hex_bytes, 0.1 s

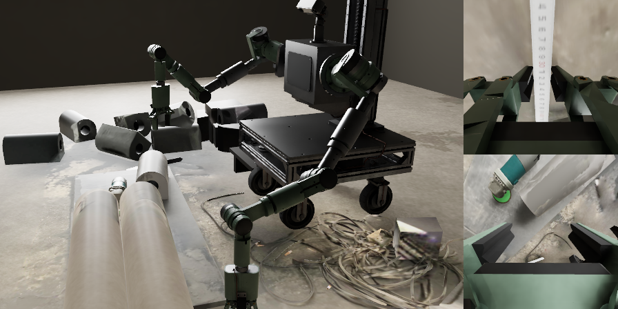R -315 593 1971, -2 100 -3, 49 4 87, 75. L 27 941 1104, -1 100 0, -100 -1 1, 24. Camera 956, 0 34 94, 100 0 0

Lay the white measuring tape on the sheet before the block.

8008008008008008000007F8801758800800800FFF
